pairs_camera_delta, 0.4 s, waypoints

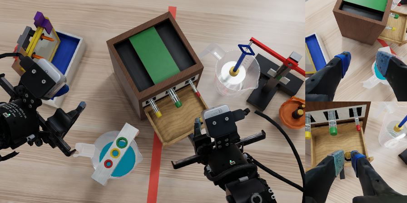R 92 35 699, -25 -56 79, 95 -31 8, 9. L -130 -6 616, 53 -30 79, 70 68 -21, 35. Camera 818, 0 -29 -96

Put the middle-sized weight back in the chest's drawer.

R: position x=-14 y=-8 z=+18 rotation rx=-0.2 ry=-1.0 rz=-3.4 grip=-9 | L: position x=+0 y=+0 z=+0 rotation rx=-0.1 ry=-0.1 rz=+0.0 grip=+1
